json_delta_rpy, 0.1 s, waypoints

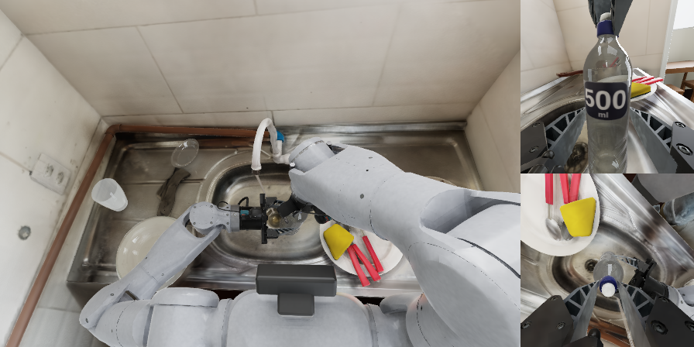R 280 -11 172, 9 14 -99, -56 83 7, 26. L 291 8 64, 10 -98 -17, -99 -8 -10, 60. Camera 1 -2 882, 47 12 -88, 4 -99 -11

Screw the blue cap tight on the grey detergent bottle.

{"right": {"position": {"x": -0.4, "y": -0.3, "z": -0.1}, "rotation": {"roll": 0.4, "pitch": 0.9, "yaw": -9.6}, "grip": 0.00}, "left": {"position": {"x": 0.0, "y": -0.1, "z": 0.4}, "rotation": {"roll": 0.0, "pitch": 0.1, "yaw": 0.2}, "grip": 0.24}}
